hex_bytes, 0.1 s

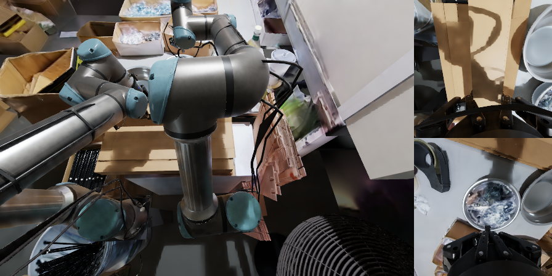R -111 565 780, -10 93 36, -96 0 -27, 0. L -235 609 419, 26 97 1, -4 0 100, 61. Camera 754, 2 90 43, 100 -3 0

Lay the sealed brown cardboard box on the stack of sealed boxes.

800800800800800800FFF8EB8297917DD801779C50
